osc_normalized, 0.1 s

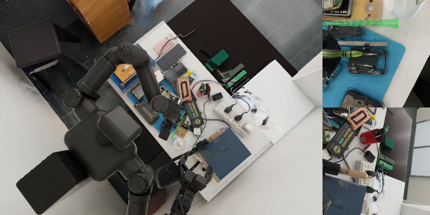R 263 -323 273, 76 25 -60, 30 -95 -2, 103. L 291 -100 41, 0 0 -100, -43 90 0, 10. Camera 190 -130 1224, 8 10 -99, 77 -64 0

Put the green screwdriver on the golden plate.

[0.000, 0.000, 0.000, 0.000, 0.000, 0.000, -1.00, 0.002, 0.003, 0.008, 0.000, 0.000, 0.000, 1.00]
